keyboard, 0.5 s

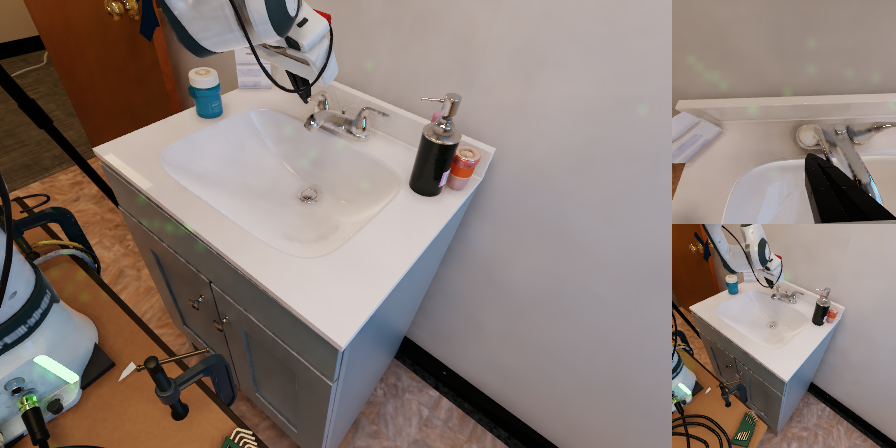R -37 369 738, 27 91 33, 78 0 -63, 0. Camera 432, 5 71 70, 100 -7 0

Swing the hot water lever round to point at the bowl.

> a35 r55 s11
